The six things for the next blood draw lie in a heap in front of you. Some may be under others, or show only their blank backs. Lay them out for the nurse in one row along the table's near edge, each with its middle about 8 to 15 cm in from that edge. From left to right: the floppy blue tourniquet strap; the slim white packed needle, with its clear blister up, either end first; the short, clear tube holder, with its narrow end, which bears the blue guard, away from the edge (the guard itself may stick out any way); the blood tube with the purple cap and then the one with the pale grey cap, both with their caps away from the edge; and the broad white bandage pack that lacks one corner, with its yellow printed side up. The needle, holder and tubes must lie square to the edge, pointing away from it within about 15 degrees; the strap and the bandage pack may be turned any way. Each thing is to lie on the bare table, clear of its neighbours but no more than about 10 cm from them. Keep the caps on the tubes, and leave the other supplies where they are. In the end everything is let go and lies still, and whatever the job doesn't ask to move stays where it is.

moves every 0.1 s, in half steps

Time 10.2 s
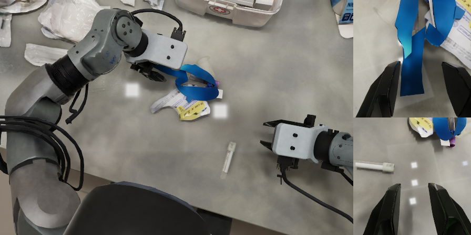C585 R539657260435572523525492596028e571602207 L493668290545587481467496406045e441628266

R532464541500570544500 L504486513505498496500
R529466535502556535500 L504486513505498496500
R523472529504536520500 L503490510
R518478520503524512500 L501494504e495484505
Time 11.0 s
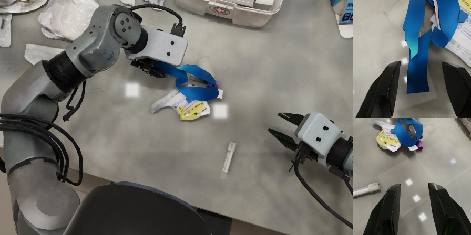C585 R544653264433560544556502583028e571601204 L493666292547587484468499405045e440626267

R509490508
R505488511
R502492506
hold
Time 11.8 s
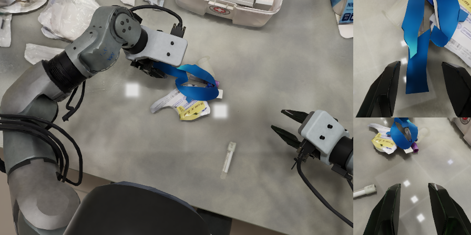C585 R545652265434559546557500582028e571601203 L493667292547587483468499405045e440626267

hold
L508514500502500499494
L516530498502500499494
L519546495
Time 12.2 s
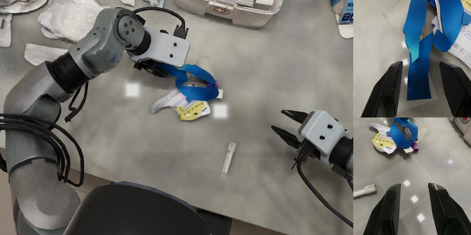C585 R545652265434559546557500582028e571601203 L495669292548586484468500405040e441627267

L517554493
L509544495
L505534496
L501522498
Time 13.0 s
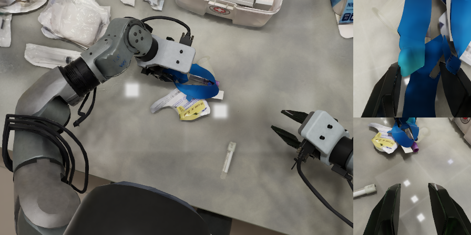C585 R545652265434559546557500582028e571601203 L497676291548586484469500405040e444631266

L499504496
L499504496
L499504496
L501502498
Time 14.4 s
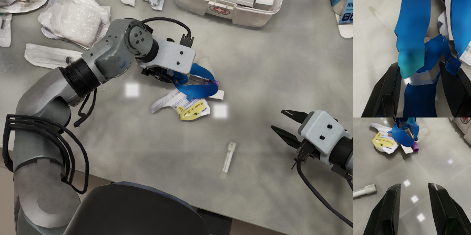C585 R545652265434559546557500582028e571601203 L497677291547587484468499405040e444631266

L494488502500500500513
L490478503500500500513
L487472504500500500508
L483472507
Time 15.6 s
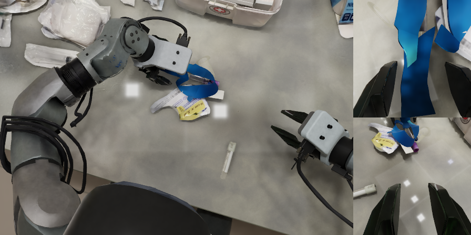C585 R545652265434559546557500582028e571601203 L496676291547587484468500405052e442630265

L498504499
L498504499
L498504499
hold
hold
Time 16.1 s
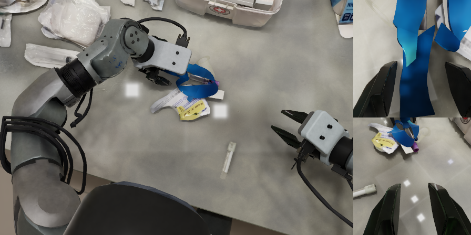C585 R545652265434559546557500582028e571601203 L495677291547587484468499405052e442631265

hold
hold
L498500501500500500460
L498500501500500500460
L501500502500500500461
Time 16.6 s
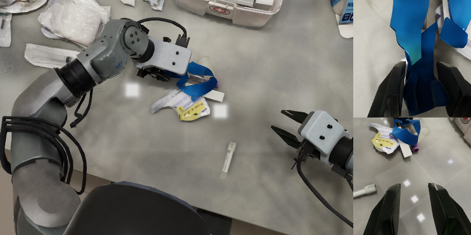C585 R545652265434559546557500582028e571601203 L495677291547587484468499405033e442631265

L501500502500500500468
L499500502500500500468
L500500500500500500468
hold
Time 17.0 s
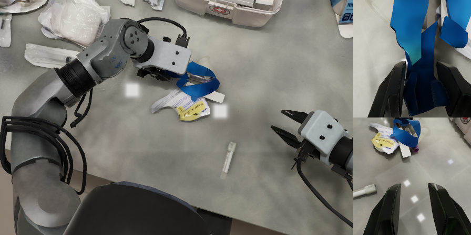C585 R545652265434559546557500582028e571601203 L495677291547587484468499405033e442630265

L500484500
L500468500501500498490
L500446500
L504432499
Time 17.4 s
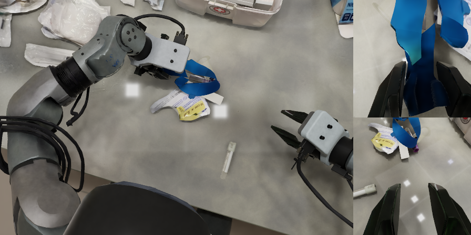C585 R545652265434559546557500582028e571601203 L494672291547587485468501405033e441628266

L505424496498502494490
L503422497498502494490
L491424492501502487490
L480426487503502482490
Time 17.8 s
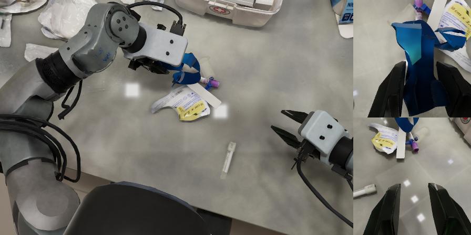C585 R545652265434559546557500582028e571602203 L493659291550585486468503405033e437624266

L454438476507500473490
L439448468509500466490
L423456462512498463490
L420458460514498463490
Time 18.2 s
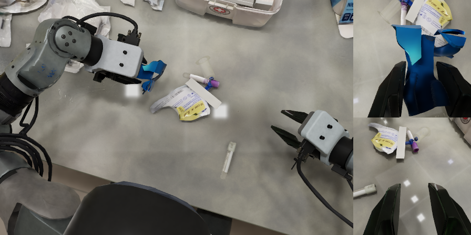C585 R545652265434559546557500582028e571602203 L478655284562578488472507404033e422621254

L409466457510494476490
L410460463513496486490
L404468463507498504490
L401472466507502517490
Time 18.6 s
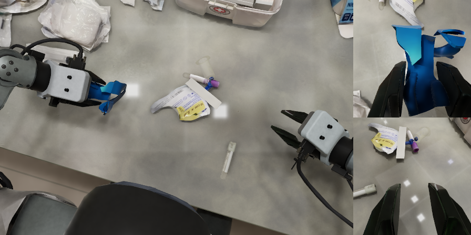C585 R545652265434559546557500582028e571602203 L460654274564576489477506403033e412613237

L408494470504504528490
L416516470499506534490e492478465
L446536478498506528490e496474487
L470548484497504518490
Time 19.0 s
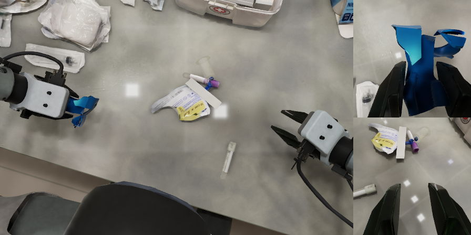C585 R545652265434559546557500582028e571602203 L448657269550585487472501404033e411610231

L493552496500500506490
L500558492
L500550492
L499542490
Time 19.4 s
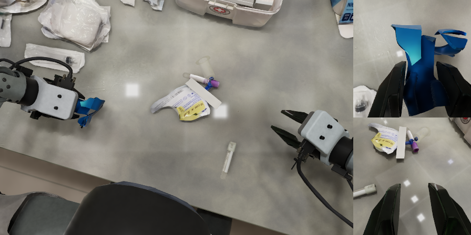C585 R545652265434559546557500582028e571602203 L449665269550586487472502404033e411611233

L495530489495498504490
L495518491
L496510493
L495506497
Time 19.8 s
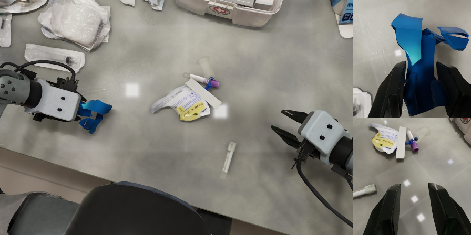C585 R545652265434559546557500582028e571602203 L448668268549586487473501404032e411612234

L495504497
L495504497
L495504495
L495504497
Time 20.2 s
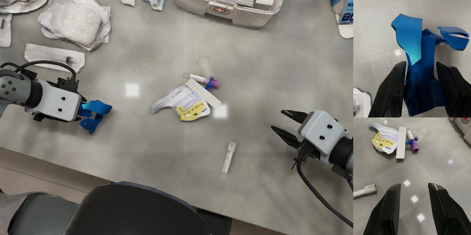C585 R545652265434559546557500582028e571602203 L448668268548586486472500404032e411611234

L497502497
hold
hold
hold
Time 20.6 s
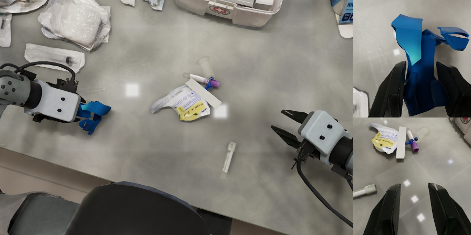C585 R545652265434559546557500582028e571602203 L448668268548587486473500404032e411611234

hold
hold
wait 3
R482510509493500498513 L500500500500500500525
R461520517484502494513 L500500500500500500525
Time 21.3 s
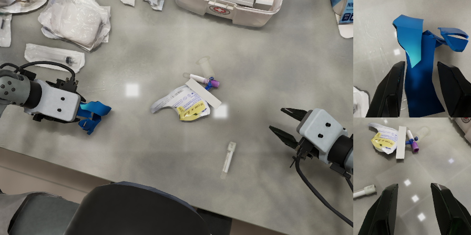C585 R543652266434560545557502582036e571602205 L448668268548587486473500404044e411611233

R436534524475506484507 L496486501500500500521
R427544523470508475500 L490472503
R422554518472508466500 L487454506
R426562511473510458500 L490438509503500495500
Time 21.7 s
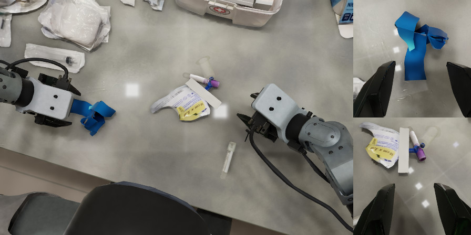C585 R529659273444574538560504580040e570608215 L445664268547587486473499404056e411610232

R442558502478508459500 L505438517504492486500
R457552496481504464500 L519442524506486477500
R480536495488504474500 L552454535504476463500
R491520496493502483500e484520525 L575464543501470454500e502500516
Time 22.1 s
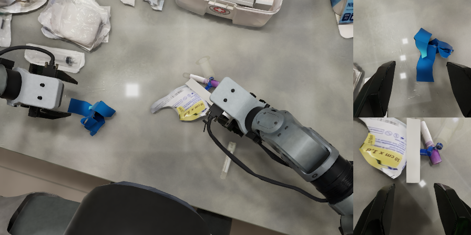C585 R521666273460586532562500578040e566613227 L449655273560580495483506402056e411610232

R499508498498502492500 L597476549496466449500e507498533
R499498504 L607484548490466449500
R502496506 L593490540488470460500
R502496506 L572500527484478471500
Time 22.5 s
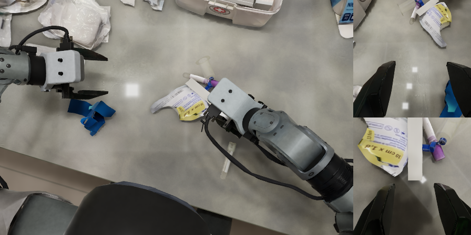C585 R521667272462587531563500578040e565615228 L466651283579561507503507400056e412611238

R499496504 L545504510485488484500
R499496504 L526508503487494491500
R499496502 L509508495493496496500
R499496502 L506500498
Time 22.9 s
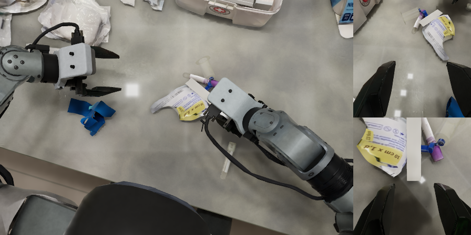C585 R521667273462587531563499578040e565615228 L470652284581558507508501400056e413612241

L504498499
L507492502
L506492500
L506494500
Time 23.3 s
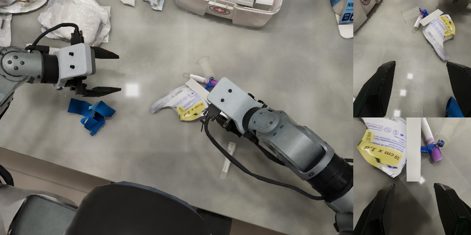C585 R521667273462587532563499578040e565615228 L470652284581558507508501400056e413613241

L506496498
L504496499
hold
hold
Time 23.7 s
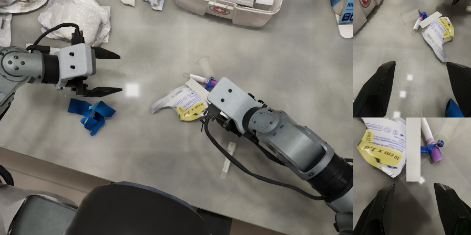C585 R521667273462587532563499578040e565615228 L471651284582557507508501400056e413613241

hold
hold
R497514503501500498487
R493528506503500495487
R492544509502500493493
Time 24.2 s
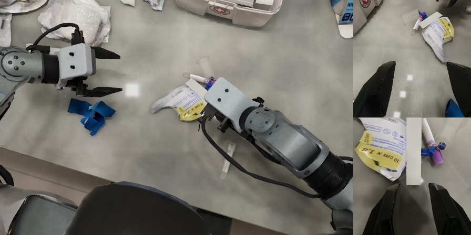C585 R520669274463587533562497578028e564616229 L471651284582557507508501400056e413613241

R493548510502502493500
R496540507
R499530504
R501520502
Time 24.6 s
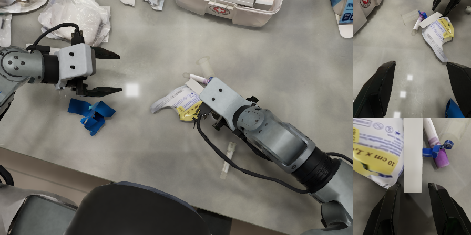C585 R519675275466588534563495577028e562620230 L471651284582557507508501400056e413613241

R498514501
R499508498
R497506497
R497506497
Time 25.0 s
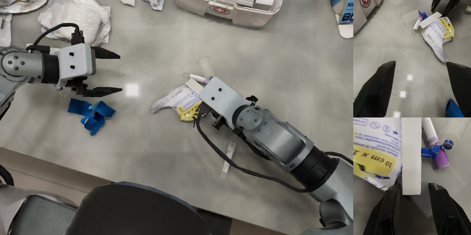C585 R519675276466588534563494577028e562620230 L471651284582557507508501400056e413613241

R497506497
R499504496
hold
hold
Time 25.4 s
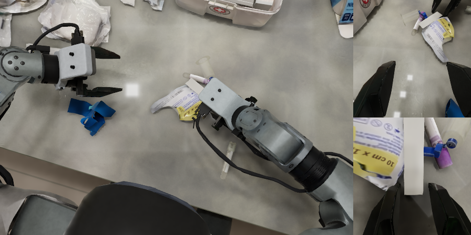C585 R519676275466588534563495577028e562620230 L471651284582557507508501400056e413613241

hold
hold
R500500500500500500473
R500500500500500500472
R500500500500500500482
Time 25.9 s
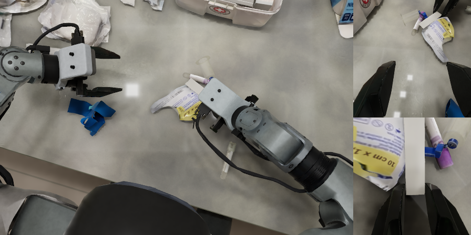C585 R518676275466588534563495578019e562620230 L471651284582557507508501400056e413613241

R500500500500500500482
R500500500500500500483
hold
R501486498 L500500500500500500484
R505472496501498502490 L500500500500500500484
R503450495499498511490 L500500500500500500491
